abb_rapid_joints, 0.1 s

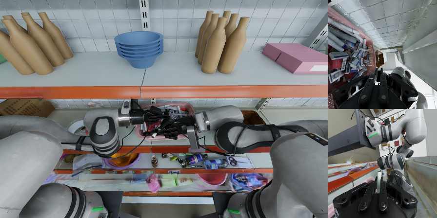R joints 101 -89 -126 -162 -62 170 -145, 273 41 167, -9 96 -27, 15 29 95, 13. L joints -102 -88 124 -161 38 190 1, 375 -3 168, 24 -95 -19, -11 -22 97, 14. Camera -28 0 622, 70 1 -71, 1 -100 -1
T_ROB_R: MoveAbsJ [101.1,-88.9,-125.9,-161.8,-62.4,170.4,-144.6], vmax, fine, tool0;
T_ROB_R: g_MoveTo 13.3;
T_ROB_L: MoveAbsJ [-101.9,-87.9,124.4,-161.4,38.0,189.7,0.8], vmax, fine, tool0;
T_ROB_L: g_MoveTo 13.6;

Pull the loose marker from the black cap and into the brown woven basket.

T_ROB_R: MoveAbsJ [104.7,-86.0,-127.5,-163.5,-64.7,175.6,-142.1], vmax, fine, tool0;
T_ROB_R: g_MoveTo 0.4;
T_ROB_L: MoveAbsJ [-104.6,-89.4,123.0,-158.5,37.5,190.0,-0.2], vmax, fine, tool0;
T_ROB_L: g_MoveTo 0.0;
